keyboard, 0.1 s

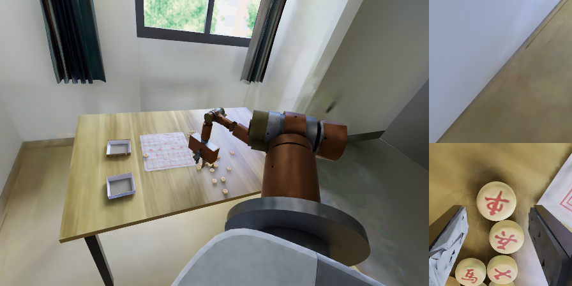R 56 744 764, -1 100 0, -76 -1 65, 33. L -660 850 -233, -58 76 29, 46 1 89, 84. Base. Head -62 45. Camera 778, 11 61 78, 98 -17 0

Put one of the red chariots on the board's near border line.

R> x1 L> x1
